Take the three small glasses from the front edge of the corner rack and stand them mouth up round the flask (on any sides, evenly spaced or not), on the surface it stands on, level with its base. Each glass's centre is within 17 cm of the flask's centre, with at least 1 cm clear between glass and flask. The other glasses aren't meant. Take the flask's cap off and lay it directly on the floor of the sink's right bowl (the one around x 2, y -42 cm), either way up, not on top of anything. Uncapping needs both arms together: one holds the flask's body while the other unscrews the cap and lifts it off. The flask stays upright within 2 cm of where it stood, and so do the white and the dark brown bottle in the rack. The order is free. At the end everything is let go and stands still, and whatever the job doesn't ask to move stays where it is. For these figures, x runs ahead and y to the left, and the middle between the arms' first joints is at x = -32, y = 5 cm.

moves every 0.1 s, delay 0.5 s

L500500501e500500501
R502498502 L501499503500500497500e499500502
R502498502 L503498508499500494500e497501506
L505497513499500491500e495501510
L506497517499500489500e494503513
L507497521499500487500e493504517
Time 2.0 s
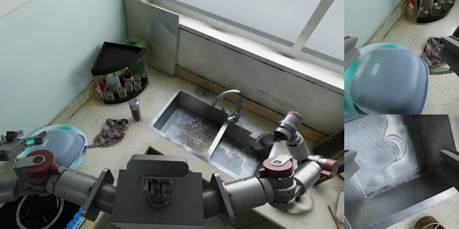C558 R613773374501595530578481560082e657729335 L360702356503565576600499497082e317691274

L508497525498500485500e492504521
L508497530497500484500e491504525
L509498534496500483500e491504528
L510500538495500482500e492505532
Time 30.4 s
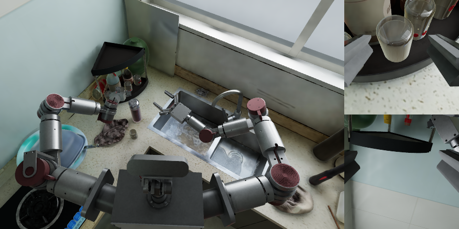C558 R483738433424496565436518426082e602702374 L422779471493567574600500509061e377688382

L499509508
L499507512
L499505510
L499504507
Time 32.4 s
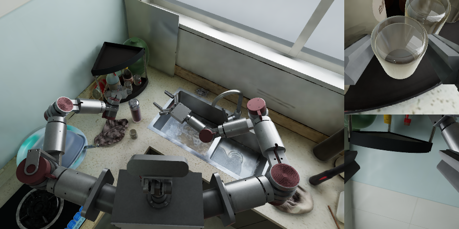C558 R483738433424496565436518426082e602702374 L421786482493567574600500509054e382694383

L502486500
L502486500
L501485500
L501487500
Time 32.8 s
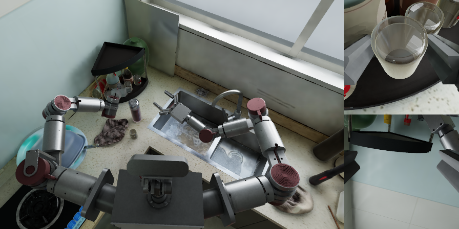C558 R483738433424496565436518426082e602702374 L421782481493567574600501509054e382691383

L500493500
L500498500
hold
hold
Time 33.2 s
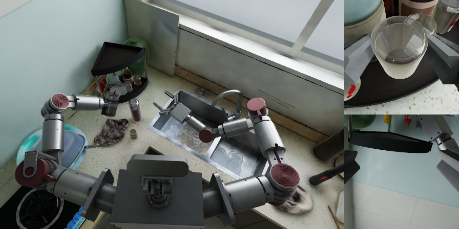C558 R483738433424496565436518426082e602702374 L422776481493567574600501509054e381688382

hold
L516492494498501494490e496493499
L556470475494505481490e486480495
L599435451492511468490e474467489
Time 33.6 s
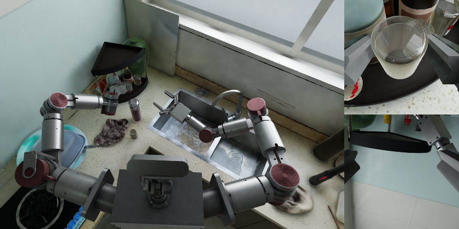C558 R483738433424496565436518426082e602702374 L422774481493567574600500509054e380685382

L617404431493516463490e467462483
L568434456497510478490e479477489
L551438456498510483490e482483489
L546445454498511485490e483486490
L526464475500506491490e490491493
L503492496
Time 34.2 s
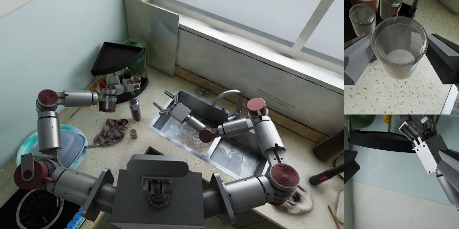C558 R483738433424496565436518426082e602702374 L456752460530571563593463497054e373676379

hold
hold
hold
R495499503e496500500
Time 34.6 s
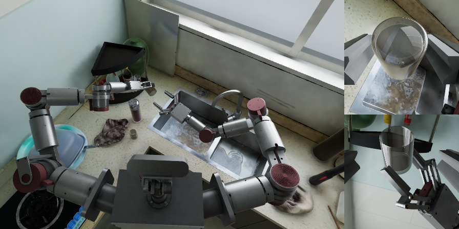C558 R483738433424496565436518426082e602702374 L472731444551565557583446487054e366670376

R484497512502500500500e487503499
R474495522e478506498
R468495523502499500500e472507497
R471496521e474506496
R480498513502500499500e481505497
R491500504e491502498
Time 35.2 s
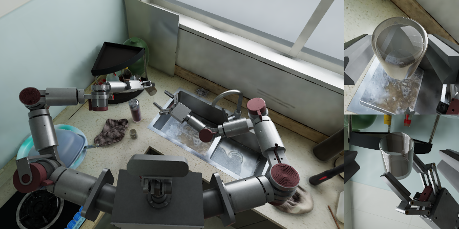C558 R482738434424496565436519426082e600703374 L472731444551565557583446488054e366669375

R497500500
hold
hold
hold
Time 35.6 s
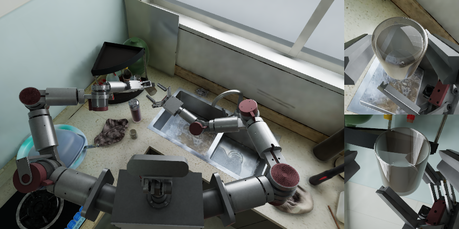C558 R472735444424494564436521426082e591704373 L472731444550565557583446488054e366669375

R500500500500500500460
R500500500500500500460
R500500500500500500469
R500500500500500500488
R500500500500500500489
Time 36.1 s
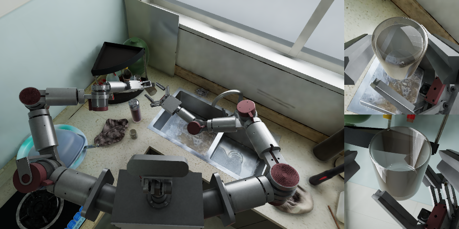C558 R470735445424494565436522426082e589705373 L472731444550565557583446488054e366669375

R500500500500500500489
R500500500500500500489
L500501500500500500529
L500500500500500500529
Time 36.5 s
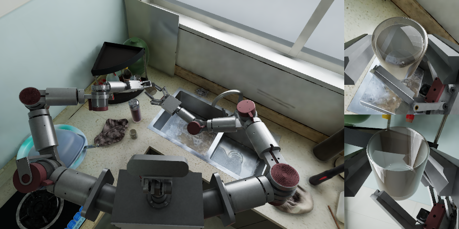C558 R470735444424494564436522426053e589705373 L472731444550565557583446488054e366669375

L500500500500500500523
L500500500500500500506
hold
hold
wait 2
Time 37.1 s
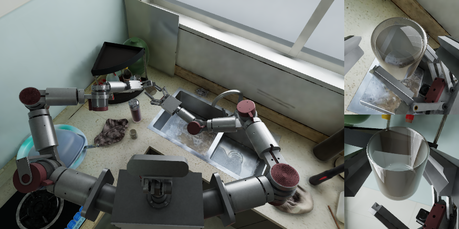C558 R470736444423494564436522426053e589705373 L472731444550565557583446488082e366669375

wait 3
L491487495e491494494
L476465482e476484483
L473460479e472483480
L486476489e485491489
L496492498
hold
hold
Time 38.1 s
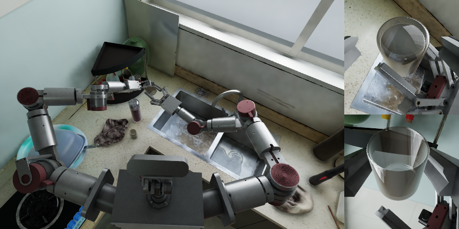C558 R470736444423494564436522426053e589705373 L469729442550566556584447488082e364668374

hold
R500503499497500502490e500502500
R499509498488502507490e499508498
R498518497477504514490e497517496
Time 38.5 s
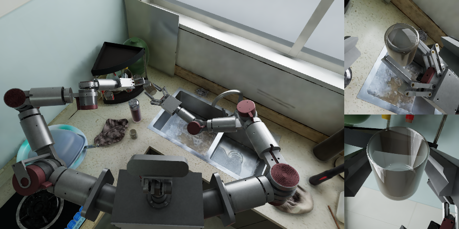C558 R470736444423494564436522426053e589705373 L464721438550565557584446488082e358664370

R498527494467506521490e495525494
R498538491459508526490e494531491
R497547486451510531490e493535487
R497554480446513534490e493539484
R497558473442515536490e493540481
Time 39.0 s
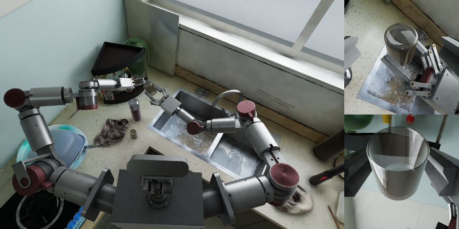C558 R470738445426496567433508426053e589708372 L464721438550565557584446488082e358664370

R495559466439517538490e494540478
R494556461439519538490e494539476
R493550458440520536490e495537474
R492542457443520534490e496534473
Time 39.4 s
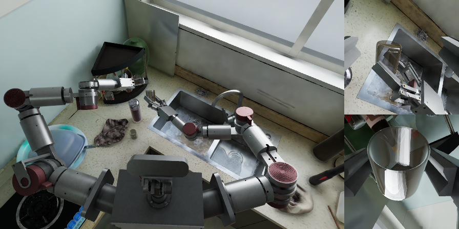C558 R469753441435509575437438453053e586720368 L464721438550565557584446488082e358664370

R492533458446520533490e497530474
R492524462451519529490e497526475
R494515469458517524490e497521478
R494508476466514520490e497516481
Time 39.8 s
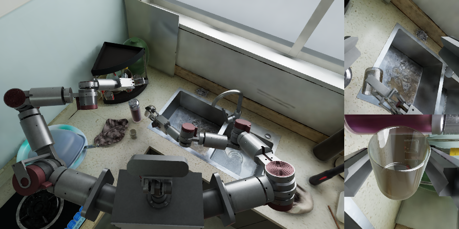C558 R466775427441537571488408538053e583735359 L464721438550565557584446488082e358664370

R497505484475511514490e498512486
R499503491485506508490e499507491
R499501496495502503490e500503497
hold
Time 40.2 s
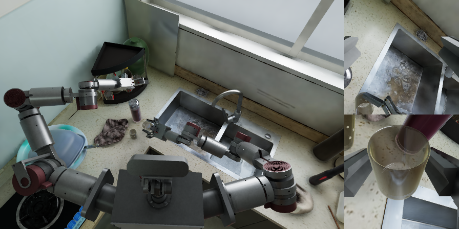C558 R462788410436556553545472585053e581748349 L464721438550565557584446488082e358664370

hold
hold
hold
R499504499
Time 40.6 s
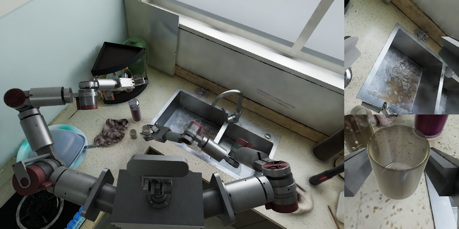C558 R461790406433558546556500583053e581751344 L464721438550565557584446488082e358664370

R499509499
R500510499
R500508500
R500504500500500500530
R500501500500500500530
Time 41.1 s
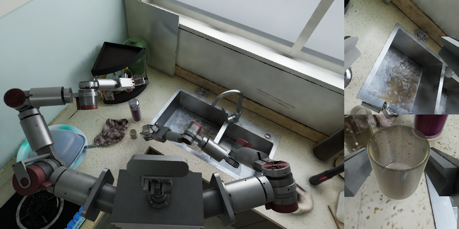C558 R461789406433558546557500582053e581752344 L464721438550565557584446488082e358664370

R500500500500500500524
R501501500500500500506
hold
hold
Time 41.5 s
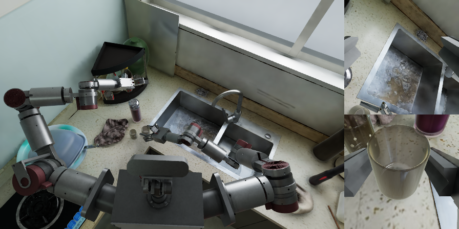C558 R461792406432557546557501582058e581752343 L464721438550565557584446488082e358664370

hold
R501494499
R503488498
R503486498
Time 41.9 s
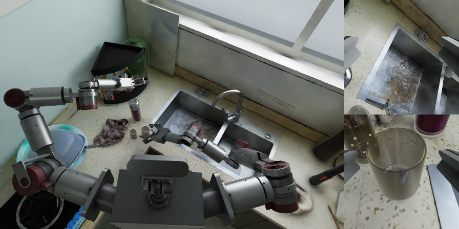C558 R461792406432557546557501582082e581752343 L464721438550565557584446488082e358664370

R504486499
R504486499
R502491500
R502491499
R504489498
R504486498
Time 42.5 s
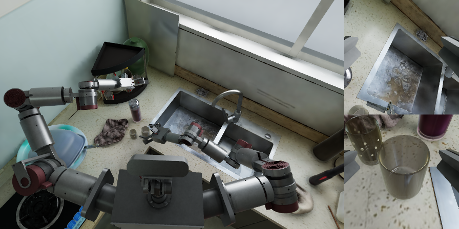C558 R461788404432557546556500583082e581752344 L464721438550565557584446488082e358664370

R504486499
R503486499
R502491499
R501496500
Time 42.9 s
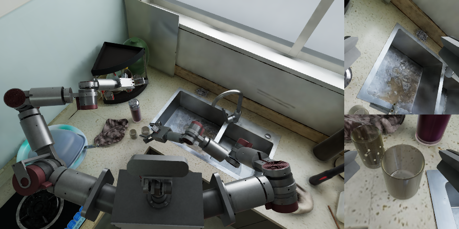C558 R462783403432557546556500583082e582751345 L464721438550565557584446488082e358664370

hold
hold
hold
R501499503502499499500e501499502
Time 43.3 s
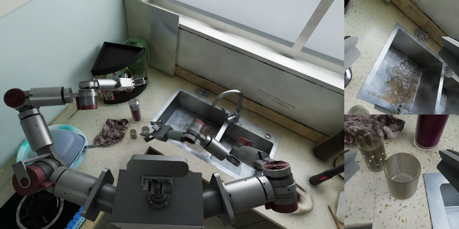C558 R463778402432557546556500583082e582750346 L464721438550565557584446488082e358664370

R503496511510497496500e502496505
R506491521520495491500e505493510
R509484530530492487500e507489514
R510474537538489483500e511486518
R511466540544488480500e513482520
R510456540550487477500e514479522
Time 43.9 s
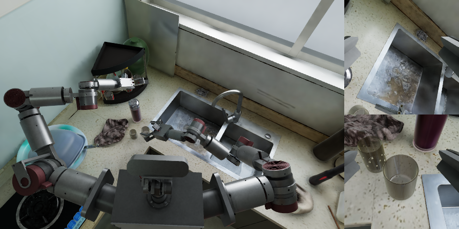C558 R464777403432557547555497583082e582750347 L464721438550565557584446488082e358664370

R510449536554487474500e516476523
R507443529555487473500e517473523
R504441520556487471500e518471522
R503443510556488470500e519470520
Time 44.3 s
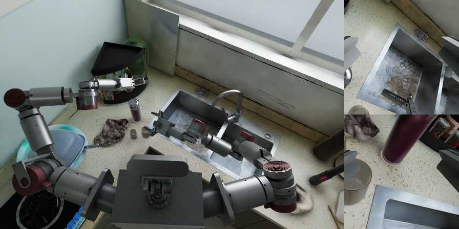C558 R468770416437547562537448577082e586745353 L464721438550565557584446488082e358664370

R501448502554489471500e519469518
R500457495551490473500e518470516
R500466491546491475500e517472513
R501474489540493478500e515475510
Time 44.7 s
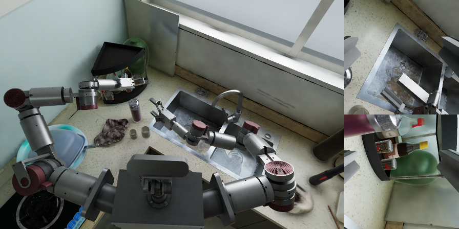C558 R472746430436515575486401507082e594734362 L464721438550565557584446488082e358664370

R501482490532495483500e512479507
R501488491524496487500e508485505
R501493494514498492500e505491503
R501498499505500497500e502496501
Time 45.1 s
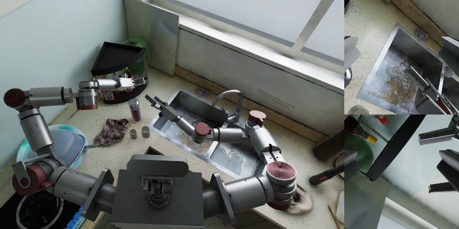C558 R471729428427494568455430444082e600724368 L464721438550565557584446488082e358664370

hold
hold
hold
hold
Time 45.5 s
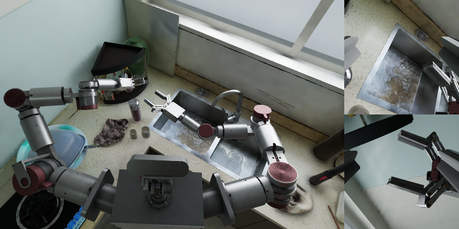C558 R471723424419487558447474419082e605716371 L464721438550565557584446488082e358664370

L494512505499497502500e503502503
L474540518497490509500e511509509
L448572530495482517500e520518517
L426594534496476523500e528528522
L413598530499474527500e533537523
L410587522503476528500e534545521
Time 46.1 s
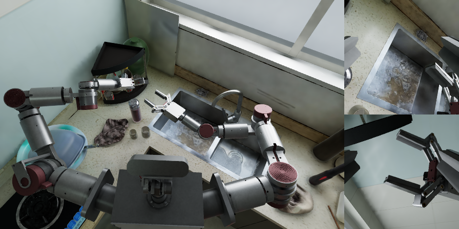C558 R471723424419487557447474419082e605715371 L463721439549566557584447489082e359666371

L419568514508480527500e533548516
L436548506510485524500e530546511
L457530501510490518500e524539506
L478516499507495510500e514525503
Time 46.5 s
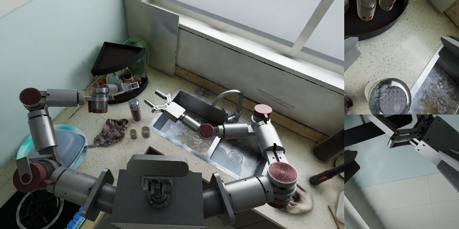C558 R471723424419487557447474419082e605715371 L434755454506576565594473522082e369675377

L493507499502499504500e506510501
L499502499
hold
hold
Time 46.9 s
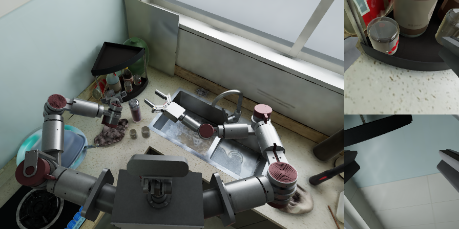C558 R471723424419487557447474419082e605715371 L409773460469563571591496542082e379689382

hold
L500504503500500501481
L500507506500500501481
L501507506501501500487
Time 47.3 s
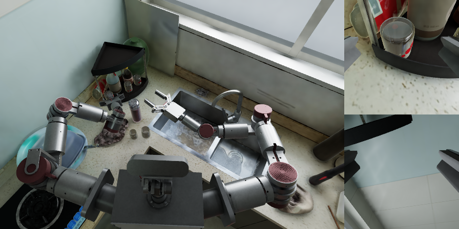C558 R471723424419487557447474419082e605715371 L405777460464558573589500545082e382695383

L501508506
L499509506
L497509506
L496509506
L496510505
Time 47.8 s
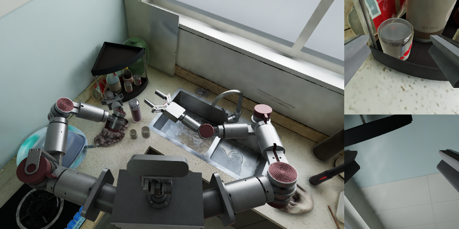C558 R471723424419487557447474419082e605715371 L405778461464557573590500545064e383696383

L497510505
L497510506
L496508508
L494506510
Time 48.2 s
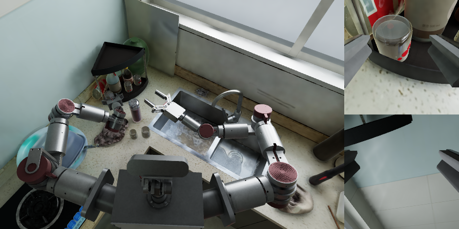C558 R471723424419487557447474419082e605715371 L404781464464557574590499544063e384698383

L494504511
L494503511
L493502512
L495501508
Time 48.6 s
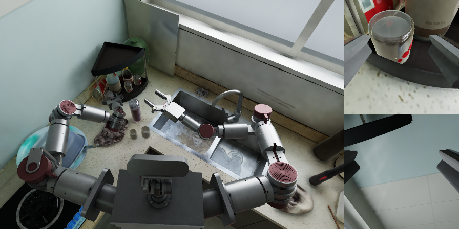C558 R471723424419487557447474419082e605715371 L403785467464557574590499544063e384700383

L495501508
L493502511
L495501508
L498501503500499500482
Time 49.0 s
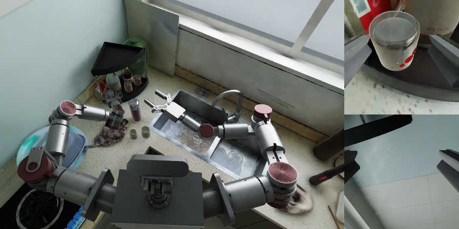C558 R471723424419487557447474419082e605715371 L401786473464557574590499544063e384701382

L500501500500500500482
L500501500499500500488
L499500500499500500490
L500500500500500500490
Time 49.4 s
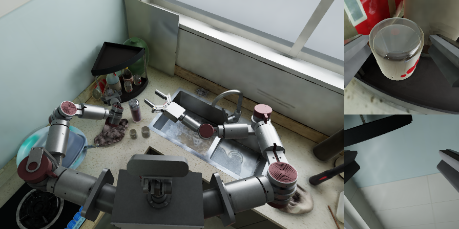C558 R471723424419487557447474419082e605715371 L399787476464557574590499544063e384702382

L500500500500500500490
L502494499
L502488499
L503486500
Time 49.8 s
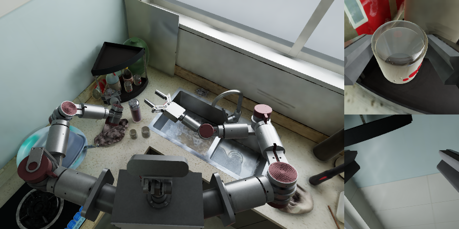C558 R471723424419487557447474419082e605715371 L398787477464557574590500544056e384702382

L503485501
L503485500
L503485500
L503484500
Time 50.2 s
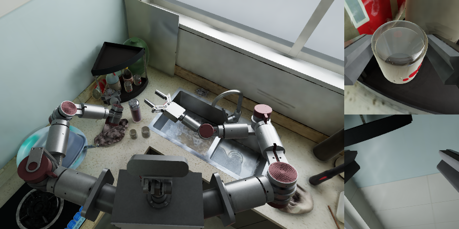C558 R471723424419487557447474419082e605715371 L399786476464558573590501544056e384701382

L503485500
L503485500
L503485499
L503487499
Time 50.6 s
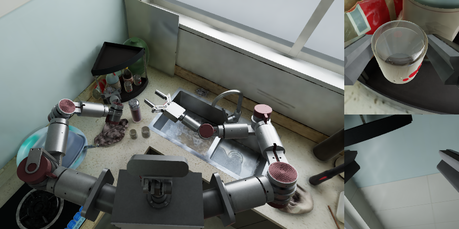C558 R471723424419487557447474419082e605715371 L400781476464557573590501544056e384698383

L502492500
L501497501
hold
hold
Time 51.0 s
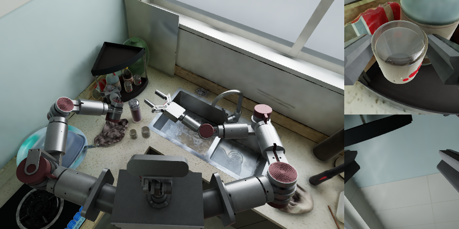C558 R471723424419487557447474419082e605715371 L401774475463557573590501544056e383694383

L502498499499500499490e499497500
L509493496496502497490e496490499
L519486492492504493490e491481498
L532477488489507489490e486473496
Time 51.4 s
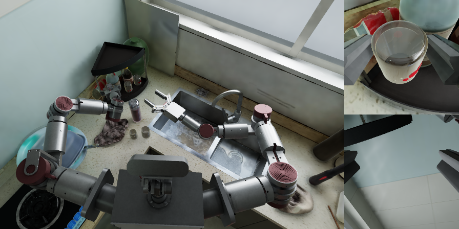C558 R471723424419487557447475419082e605715371 L401772475463557573590501544056e383692383

L546466482487511486490e483468493
L559454477488516484490e480465490
L571442471490520482490e478464487
L576431464493524481490e477465485
L575424458497526482490e476468483
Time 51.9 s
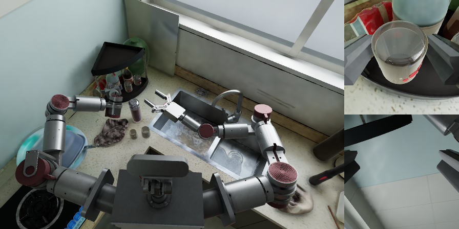C558 R471723424419487557447475419082e605715371 L409768471473568568592499538056e379686382

L567423456500525483490e478473483
L556430457502523486490e481479485
L541444463503518489490e486485488
L523465476502511494490e492491492
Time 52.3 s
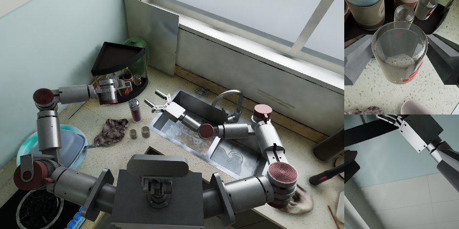C558 R471723424419487557447475419082e605715371 L436747456509582557598482510056e371673378

L508485491501504498490e497496497
L502496499
hold
hold
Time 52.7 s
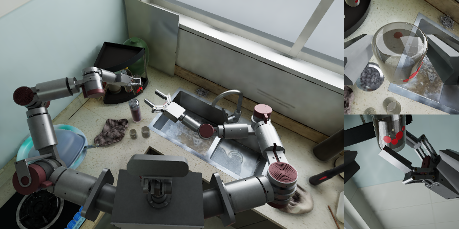C558 R471723424419487557447475419082e605715371 L459720438543577548590464478056e364664372

hold
R495498503501499500500e496502500
R483495510502500501500e484504499
R472494518e471506498
